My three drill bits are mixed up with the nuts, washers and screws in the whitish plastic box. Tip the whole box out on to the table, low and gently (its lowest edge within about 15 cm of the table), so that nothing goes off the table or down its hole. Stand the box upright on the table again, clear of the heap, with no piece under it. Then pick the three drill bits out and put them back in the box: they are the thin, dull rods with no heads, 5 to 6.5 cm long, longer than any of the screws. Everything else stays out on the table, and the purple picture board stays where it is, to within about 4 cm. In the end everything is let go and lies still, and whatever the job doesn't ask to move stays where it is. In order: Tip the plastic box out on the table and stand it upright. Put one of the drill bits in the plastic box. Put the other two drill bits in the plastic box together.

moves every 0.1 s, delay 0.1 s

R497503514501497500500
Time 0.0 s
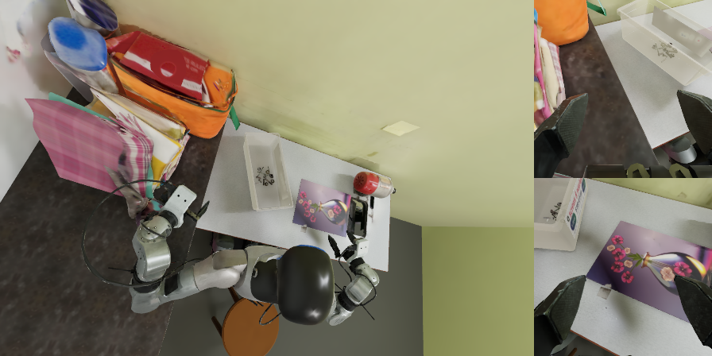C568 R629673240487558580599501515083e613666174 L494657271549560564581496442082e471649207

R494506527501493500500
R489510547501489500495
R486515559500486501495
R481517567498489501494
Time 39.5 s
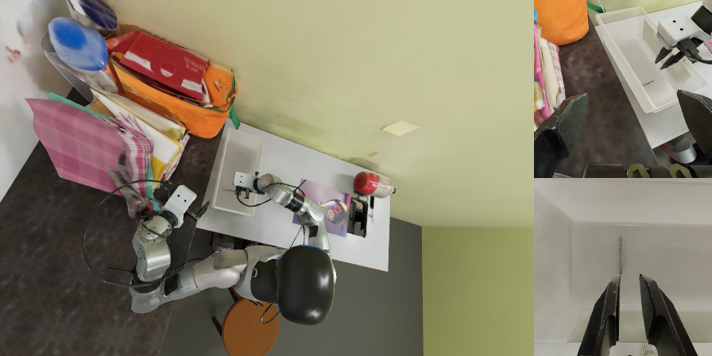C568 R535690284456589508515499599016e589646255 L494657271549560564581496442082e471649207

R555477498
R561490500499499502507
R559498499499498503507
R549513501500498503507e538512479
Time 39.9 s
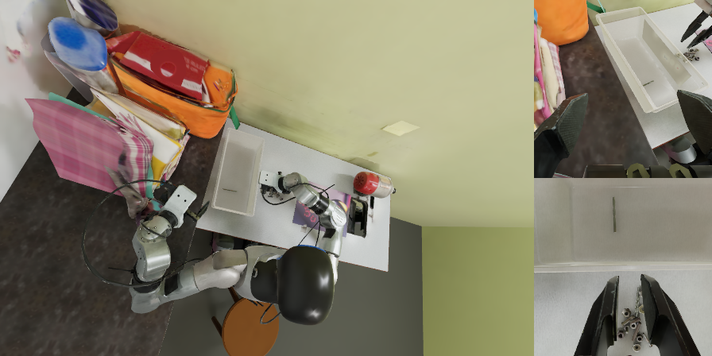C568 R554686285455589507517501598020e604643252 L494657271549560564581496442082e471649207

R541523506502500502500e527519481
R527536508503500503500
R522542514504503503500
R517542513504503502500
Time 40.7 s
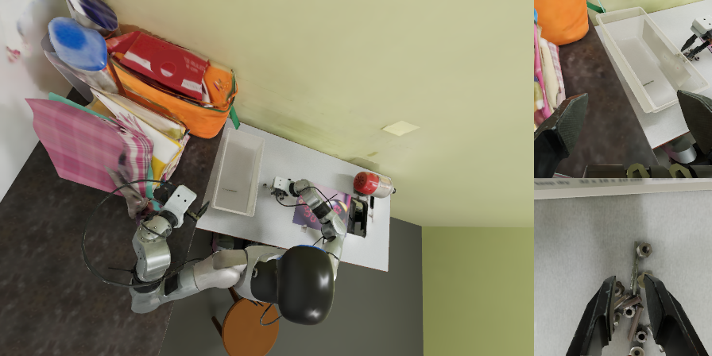C568 R572711286452587508521503598025e613656244 L494657271549560564581496442082e471649207

R502500504
R501498503
R500497502
R501497503
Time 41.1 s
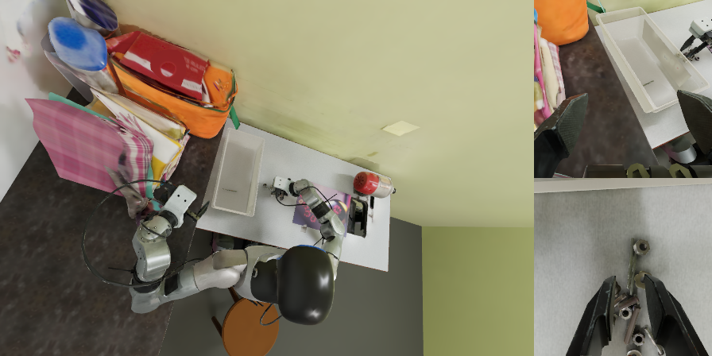C568 R573712287452587508521502598025e613657244 L494657271549560564581496442082e471649207

R501497503
R500497502
R500497502
R500498502
R499499501
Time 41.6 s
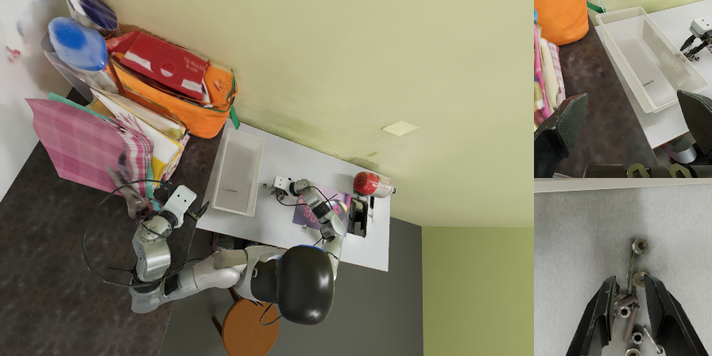C568 R573712287452587509521502598025e613657244 L494657271549560564581496442082e471649207

hold
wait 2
R496503501500503500489
R492508503500506500489
R489511503500508500493
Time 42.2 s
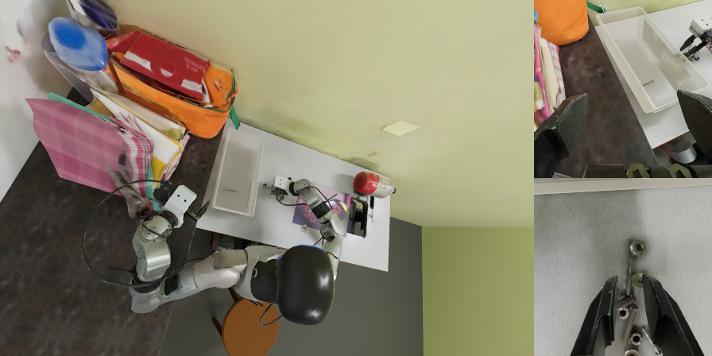C568 R573712288452587510523501597018e612657244 L494657271549560564581496442082e471649207

R492512501500506500500
R496511500499504500500
R498511499
R498511499
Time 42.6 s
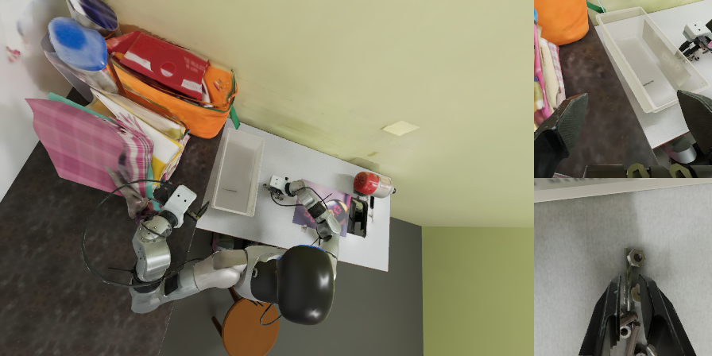C568 R570715289453587514529500596015e610660244 L494657271549560564581496442082e471649207

R499509499
R499506498
R501505497499499500486
R501505497499500499486
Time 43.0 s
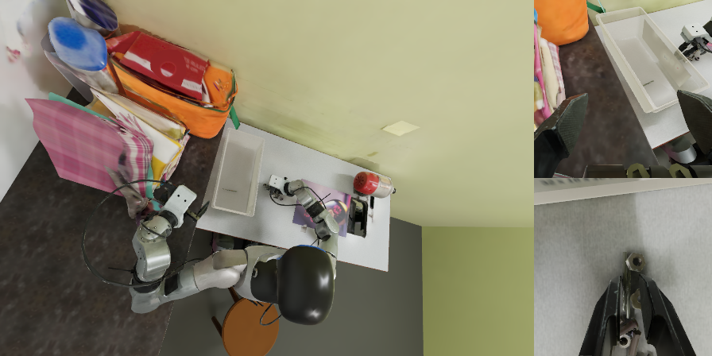C568 R569716290452586514529500596011e609661244 L494657271549560564581496442082e471649207

R501505496499499499494
R501505496499500499494
R501505496499499499494
R501499495
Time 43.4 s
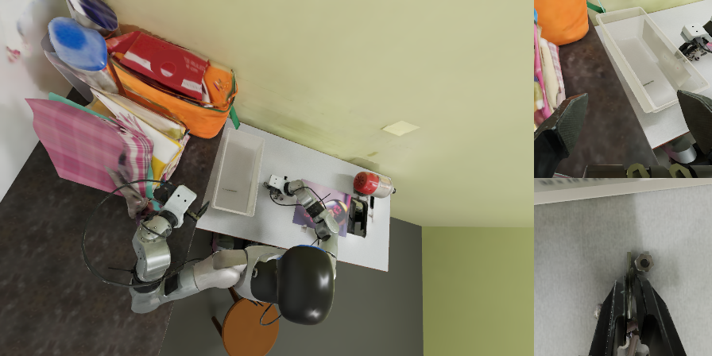C568 R569716290452586515529500596007e609660244 L494657271549560564581496442082e471649207

R501493495
R500487495
R499487499
R497483502
